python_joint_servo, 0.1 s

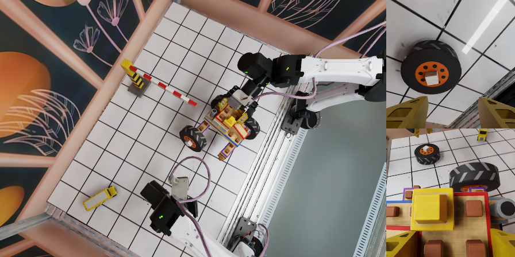R joints 16 73 55 -31 -48 -40, 271 -98 214, 22 83 -51, 97 -26 0, 63. L joints -10 99 84 -85 0 49, 269 258 141, -17 4 -99, -84 -52 12, 41. Camera 302 123 924, 8 -16 -98, -89 -46 0
right.servo_j([0.276, 1.274, 0.963, -0.537, -0.831, -0.698])
right.gripper.move(0.063)
left.servo_j([-0.181, 1.728, 1.466, -1.478, -0.001, 0.847])
left.gripper.move(0.041)

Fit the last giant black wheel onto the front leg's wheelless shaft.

right.servo_j([0.273, 1.299, 0.956, -0.623, -0.763, -0.716])
right.gripper.move(0.051)
left.servo_j([-0.145, 1.766, 1.367, -1.334, -0.200, 0.759])
left.gripper.move(0.042)
